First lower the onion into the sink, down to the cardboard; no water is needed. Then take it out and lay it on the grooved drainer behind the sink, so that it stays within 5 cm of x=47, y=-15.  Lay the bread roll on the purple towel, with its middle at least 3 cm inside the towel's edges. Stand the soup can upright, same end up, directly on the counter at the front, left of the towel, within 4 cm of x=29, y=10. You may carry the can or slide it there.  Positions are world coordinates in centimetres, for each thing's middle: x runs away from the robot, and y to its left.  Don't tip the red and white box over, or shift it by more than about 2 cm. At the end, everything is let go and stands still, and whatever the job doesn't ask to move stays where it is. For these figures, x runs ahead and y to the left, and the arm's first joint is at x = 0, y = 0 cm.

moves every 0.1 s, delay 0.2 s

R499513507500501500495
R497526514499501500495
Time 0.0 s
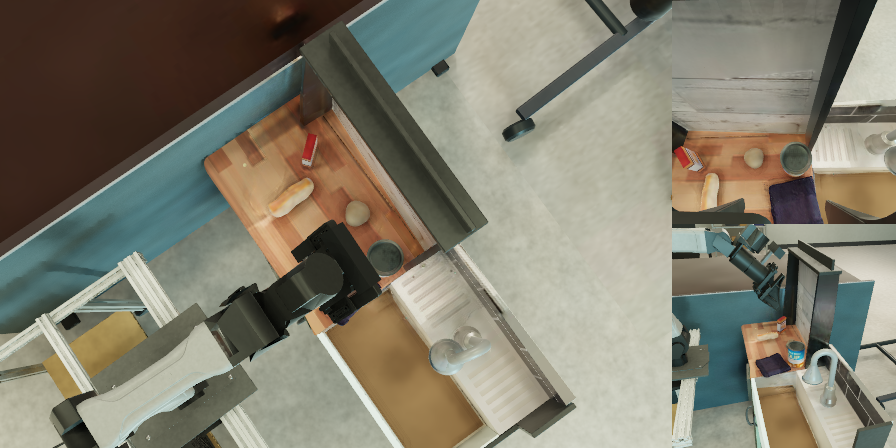C583 R505771264562567541556499417073

R497532515
R496541516498503502500
R499542517499505502500
R501541517499505502500
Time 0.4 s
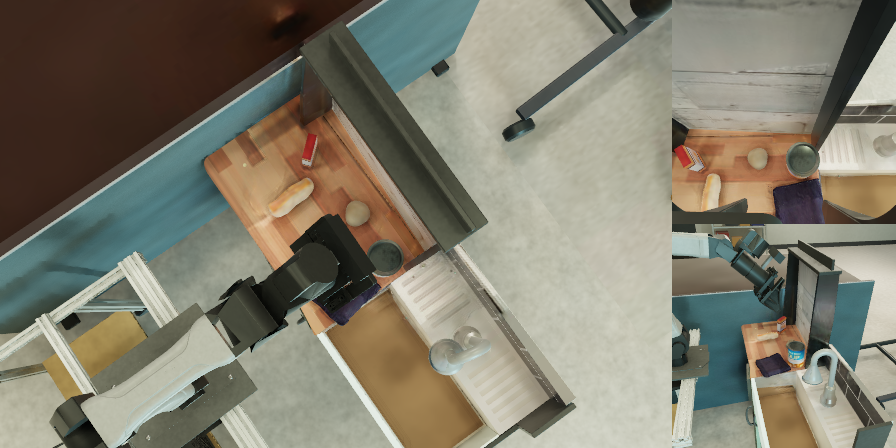C583 R504776267562567541557498418068

R500545518499505502500
R501545518499505502500
R500542517499505501500
R500544518499505501500
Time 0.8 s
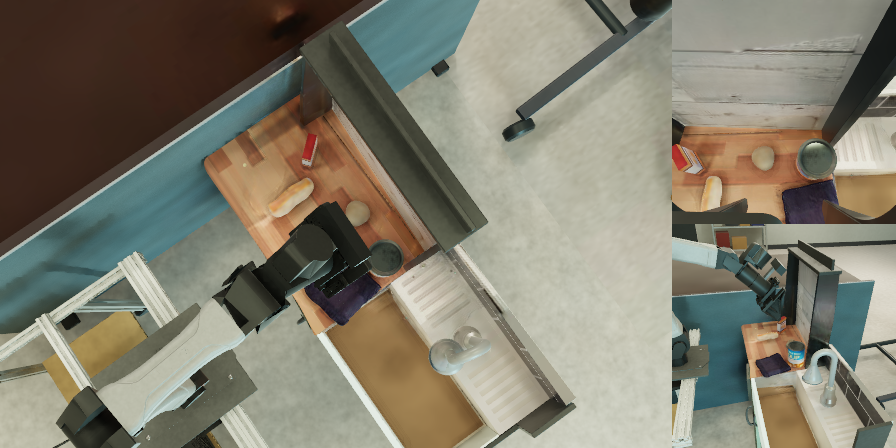C583 R503788274562568539555498416068

R500542517499505501500
R500540516499505501500
R500531510499504501500
R500527508500504501500
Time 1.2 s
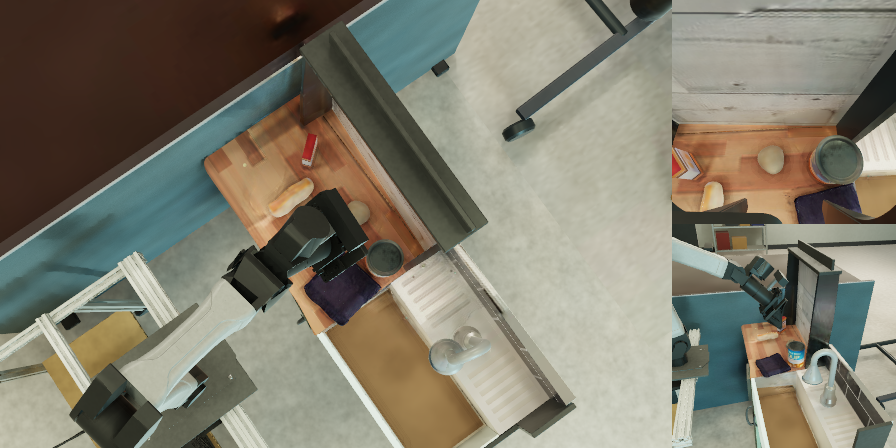C583 R502798279562569538554498416068

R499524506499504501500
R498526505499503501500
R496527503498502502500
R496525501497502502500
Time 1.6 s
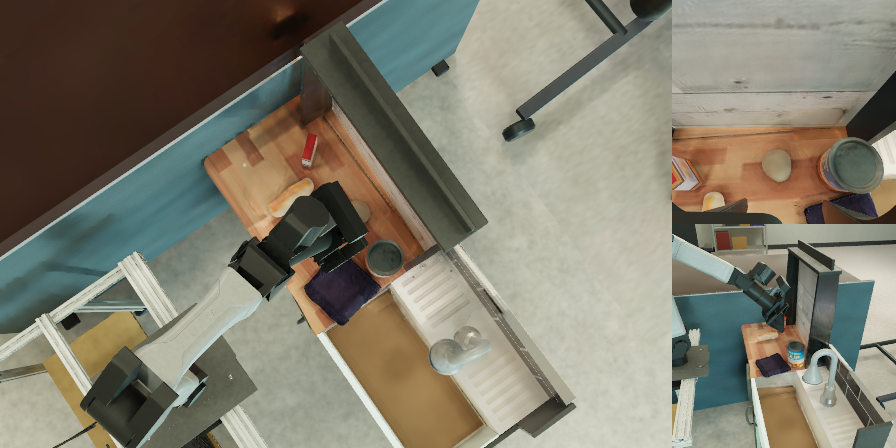C583 R503804283563568537552499414068

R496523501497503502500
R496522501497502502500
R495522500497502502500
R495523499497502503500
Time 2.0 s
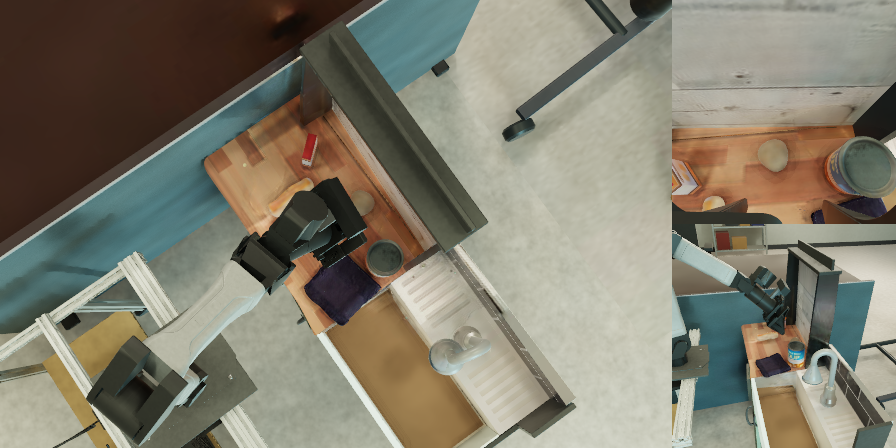C583 R502807285563568537551499414068

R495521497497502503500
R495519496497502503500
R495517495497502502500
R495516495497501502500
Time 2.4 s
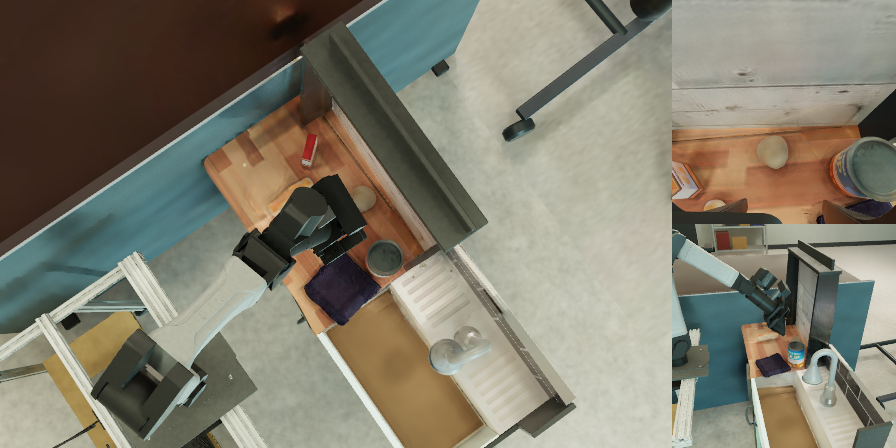C583 R502808286564568537551499414068

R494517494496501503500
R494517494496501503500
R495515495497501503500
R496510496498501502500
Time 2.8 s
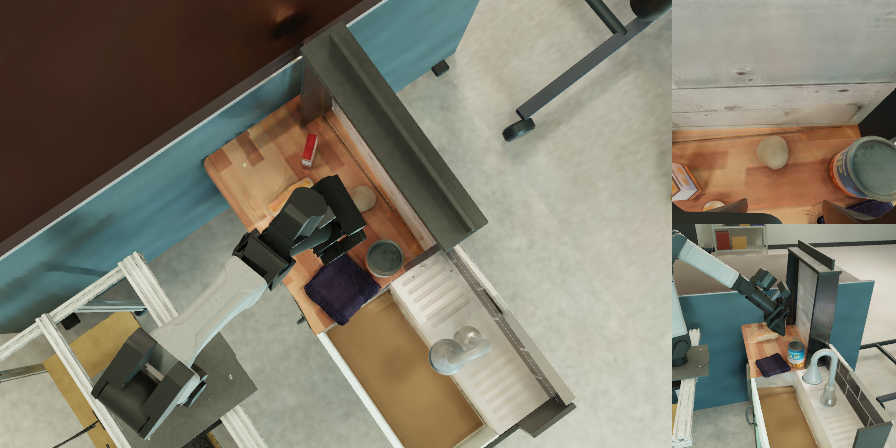C583 R502809286564568536550499413068

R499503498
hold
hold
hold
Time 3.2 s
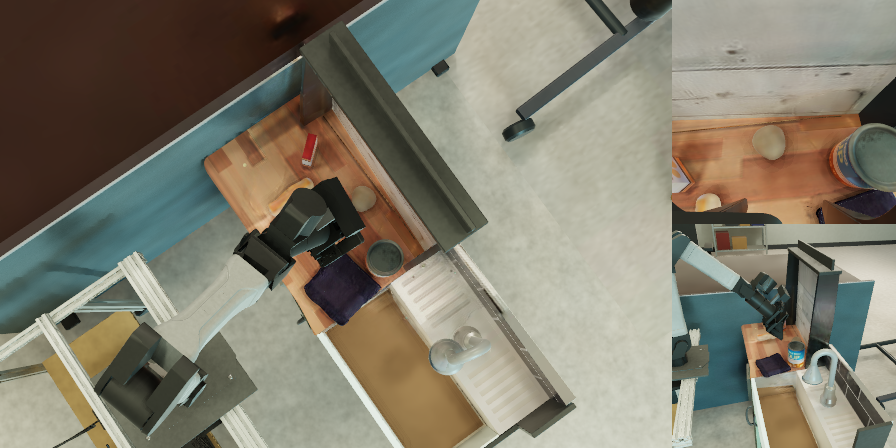C583 R501813285563570534549498413068

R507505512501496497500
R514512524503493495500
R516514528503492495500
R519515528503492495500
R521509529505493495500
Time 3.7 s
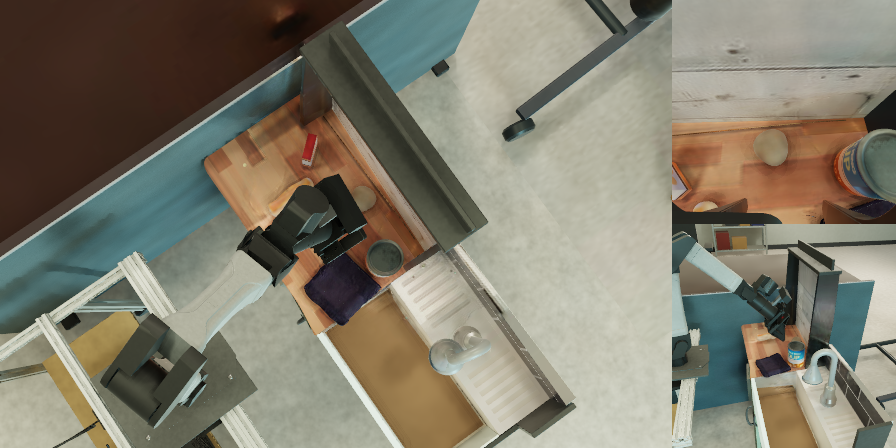C583 R503817287563570534551497414068

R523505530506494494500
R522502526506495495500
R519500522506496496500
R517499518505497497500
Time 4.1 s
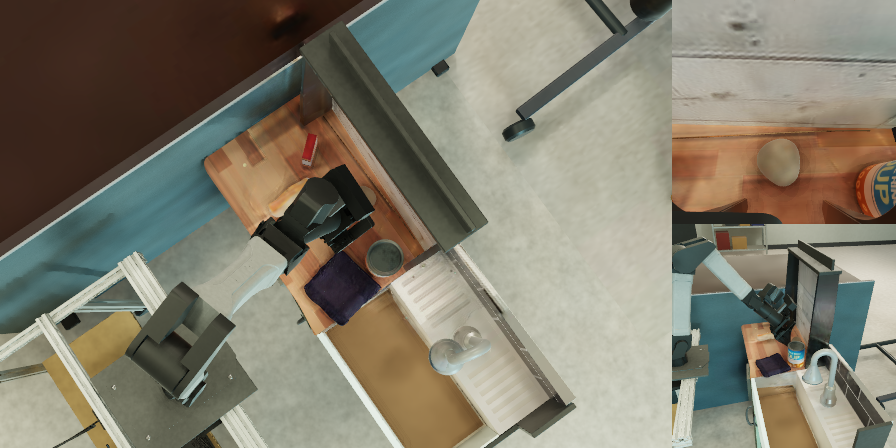C583 R506825292562569537554496416068

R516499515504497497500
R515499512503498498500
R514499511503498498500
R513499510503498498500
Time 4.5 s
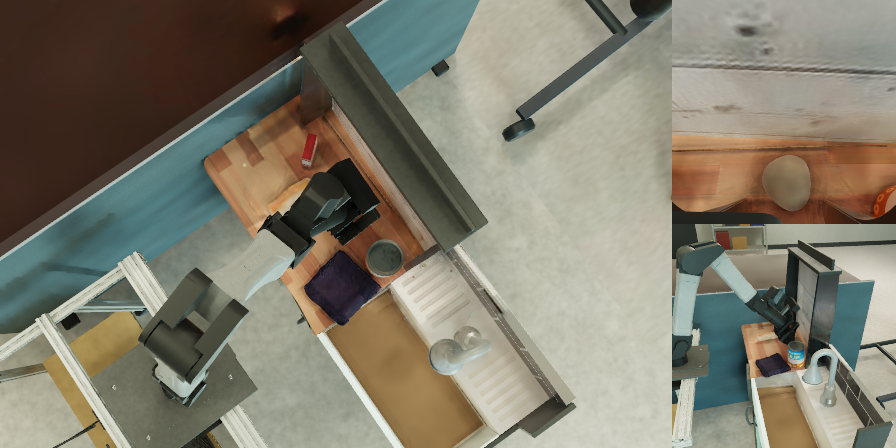C583 R509827296563567539556497417068

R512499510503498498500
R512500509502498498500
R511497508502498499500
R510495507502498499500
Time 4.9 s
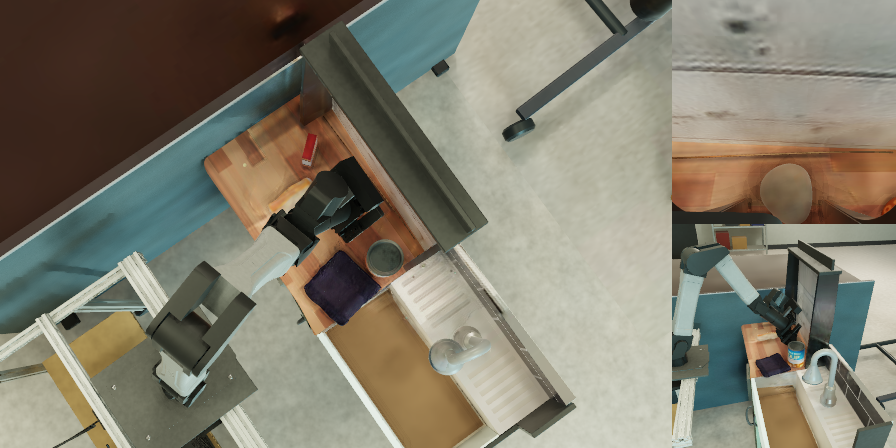C583 R511829297563567539555497417068

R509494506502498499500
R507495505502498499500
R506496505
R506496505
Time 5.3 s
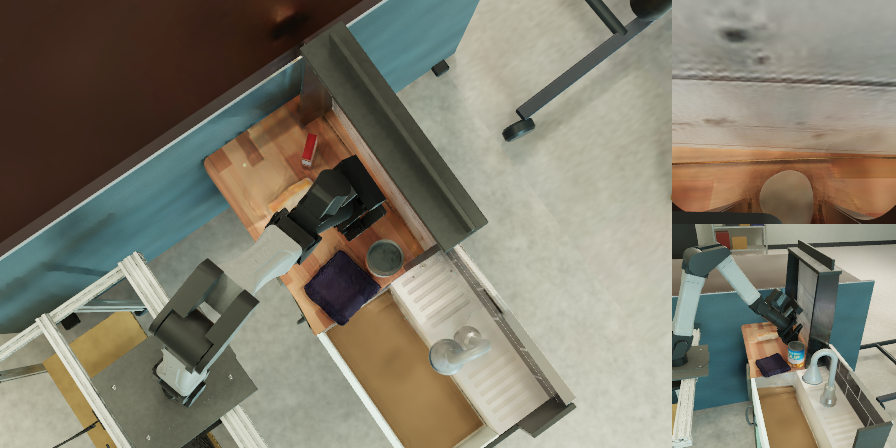C583 R512829298563566540555497417068

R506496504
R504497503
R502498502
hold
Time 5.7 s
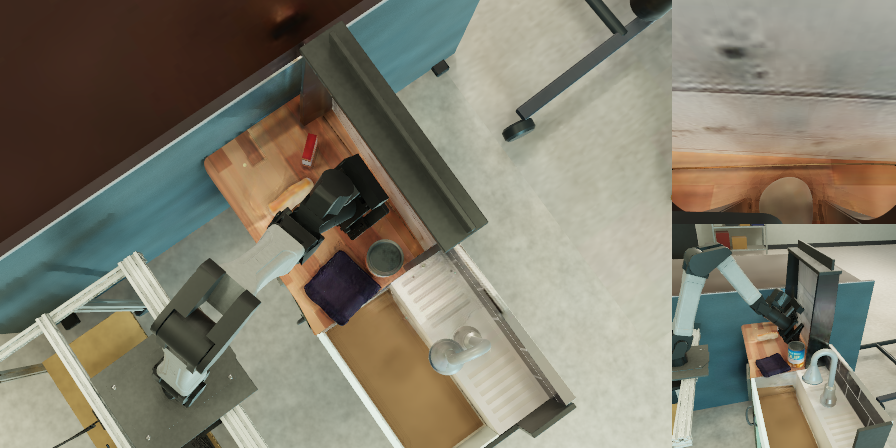C583 R513829299563566541556498417068

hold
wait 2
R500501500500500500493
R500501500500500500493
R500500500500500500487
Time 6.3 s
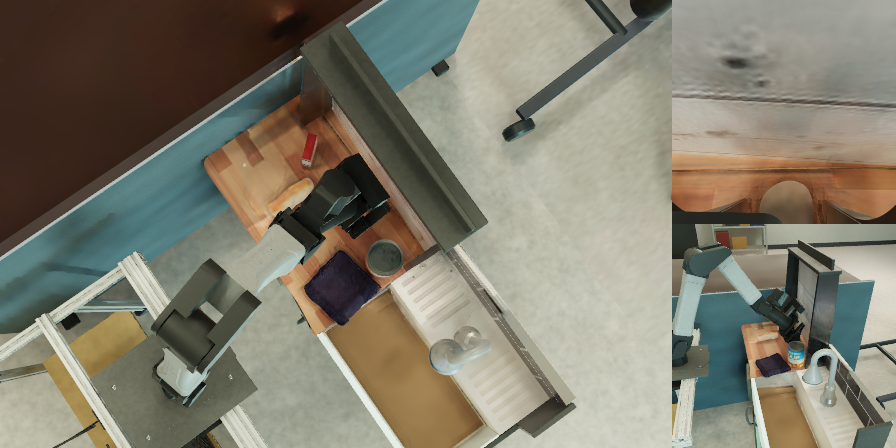C583 R514828299563565542557498418066

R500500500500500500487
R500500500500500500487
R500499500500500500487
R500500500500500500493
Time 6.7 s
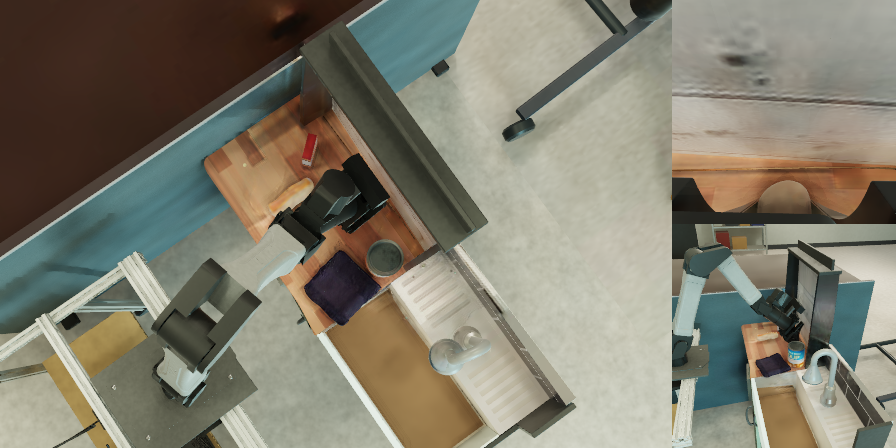C583 R514829299563565542557498418044

R500500500500500500487
R500500500500500500487
R500500500500500500493
R500500500500500500487
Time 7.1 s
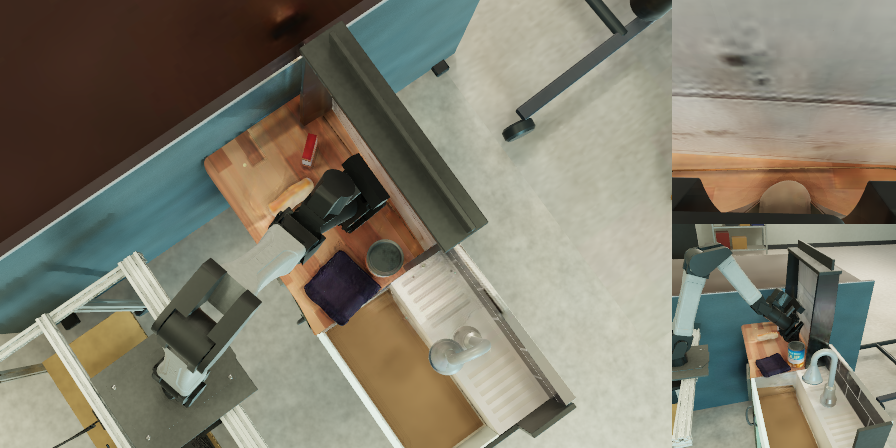C583 R514829299563565542557498418039

R500499500500500500493
R500500500500500500493
R500500500500500500493
hold
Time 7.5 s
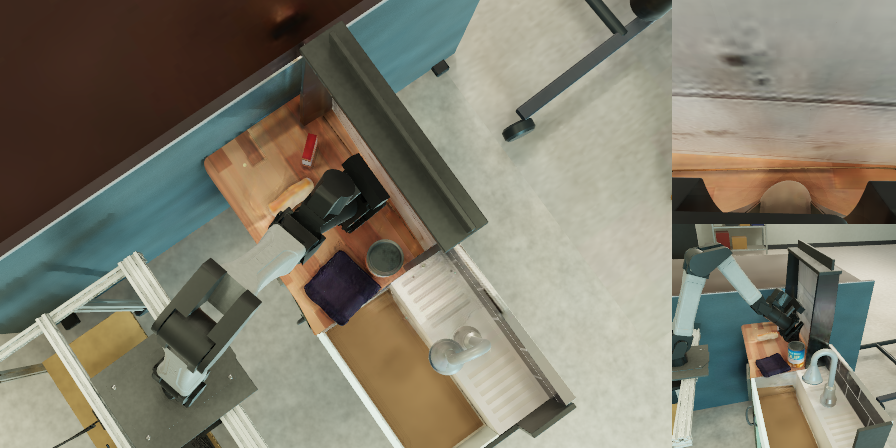C583 R514829299563565542557498418038

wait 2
R499486495
R498473490
R490468478
R484464470
R483476473
R478492467497499503490
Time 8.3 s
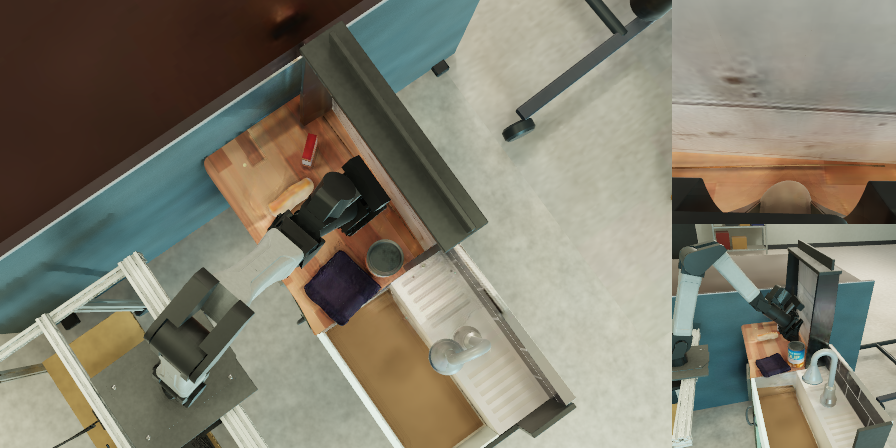C583 R513823297563565542557498418038

R474502462495498505490
R469503453495498505490
R474499451496498504490
R480497452497497503490
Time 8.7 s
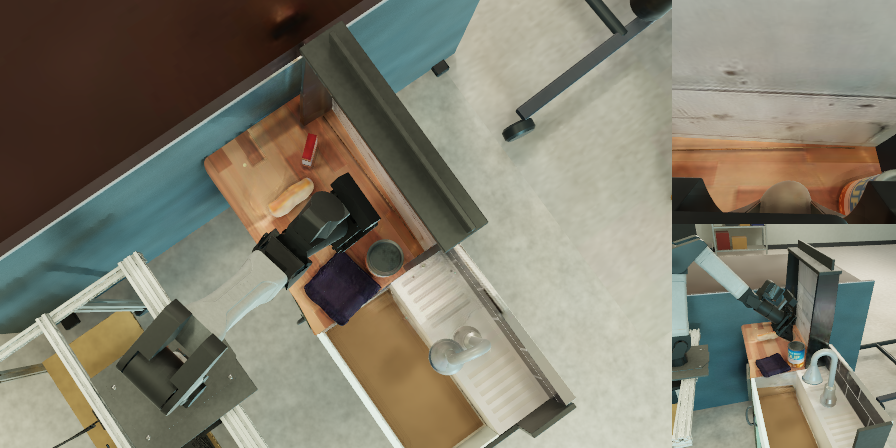C583 R509818288563565543557498418038

R484498452497496503490
R486502464497496503490
R490505465497495504490
R495507464497494505490
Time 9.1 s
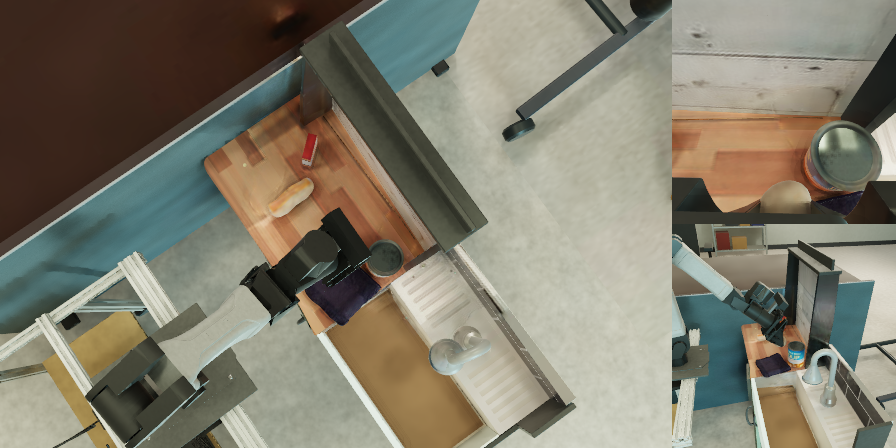C583 R505815271563566541557498418038

R498508457496493505490
R496507466497494504490
R498508471497492504490
R501510471497491504490
